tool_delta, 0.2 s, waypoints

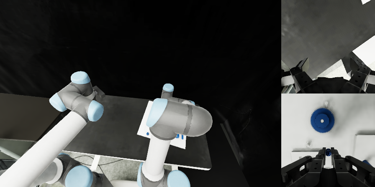R 219 893 665, 0 100 0, 95 0 -30, 11. L -273 657 472, 0 100 3, 71 2 -70, 85. Camera 964, 2 71 70, 100 -3 0

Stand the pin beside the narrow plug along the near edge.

R464515495501500499489 L500500500
